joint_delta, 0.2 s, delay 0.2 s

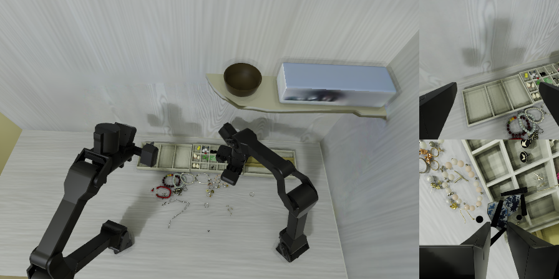R joints -13 110 82 -64 0 -31, 290 -116 64, -2 -2 -100, 90 -43 -1, 14. L joints 42 57 68 -49 0 1, 281 226 295, 75 -23 -62, -30 -95 -1, 86. Camera -91 -5 986, 49 0 -87, 4 -100 2

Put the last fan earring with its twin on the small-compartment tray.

R473570569500500522494
